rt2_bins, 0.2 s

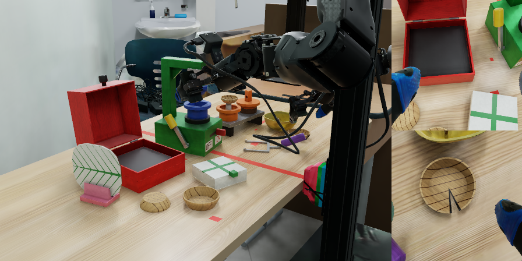R 198 -232 68, 52 -28 -81, -44 -90 2, 83. L 282 178 219, 84 -17 -51, -20 -98 0, 83. Camera -266 912 470, 56 -75 -34, -80 -60 -1

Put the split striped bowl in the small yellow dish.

0 126 125 128 128 129 125 31 128 128 128 128 128 128 28
